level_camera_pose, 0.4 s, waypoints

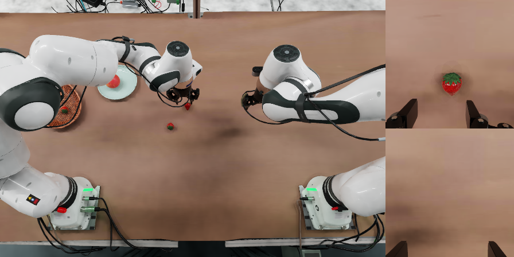R 262 877 414, 3 100 0, 100 -3 1, 89. L -48 943 479, 2 100 -1, 100 -2 0, 60. Camera 1024, -1 94 35, 100 1 0
R566719354503600500600497501089 L488736370502600499600498500060

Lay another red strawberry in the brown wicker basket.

R566718354501600500600499501089 L491740373501600500600499502060
